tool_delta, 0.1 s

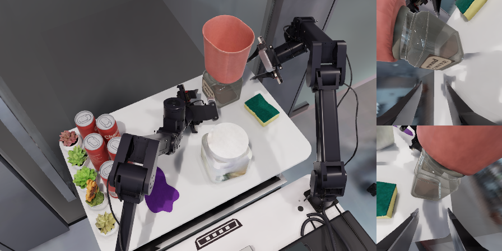R 209 962 823, -85 50 -16, -42 -49 76, 52. L 24 972 712, 38 34 86, 24 86 -45, 49. Camera 1035, 0 85 53, 100 0 0

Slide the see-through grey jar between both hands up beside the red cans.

R504500511500500500499 L503498511501500500499
